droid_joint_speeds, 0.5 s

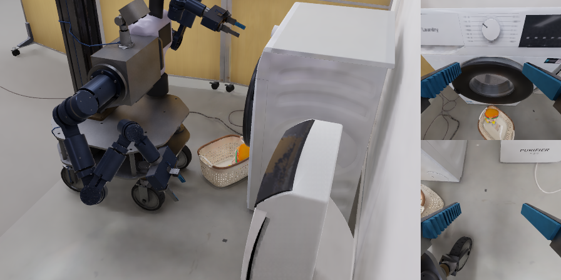R joints 124 -67 53 128 32 -110 -130, 379 -350 344, 45 17 -88, 11 -98 -14, 92. L joints -72 66 15 -124 -85 78 -100, 429 252 788, 93 2 -37, 2 -100 -1, 92. Camera 917 -1474 1426, -28 78 -56, 94 34 0

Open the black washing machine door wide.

[0.21, 0.01, -0.33, -0.29, -0.12, 0.85, -0.01, 0.00, 0.00, 0.00, 0.00, 0.00, 0.00, 0.00, 0.00, 0.01]
